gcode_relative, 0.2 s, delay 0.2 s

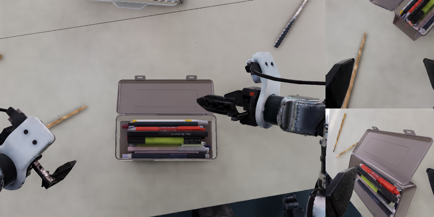R 303 -135 81, 41 70 -59, 16 -69 -71, 81. L 258 146 123, 36 -53 -77, -83 -56 0, 82. Camera 142 -15 844, 20 -3 -98, -15 -99 0

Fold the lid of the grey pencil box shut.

T1 G91 G1 X0.3 Y-0.2 Z-0.3 A0.0 B0.0 C0.0 S82.0
T2 G91 G1 X0.0 Y0.0 Z0.0 A0.0 B0.0 C0.0 S82.0
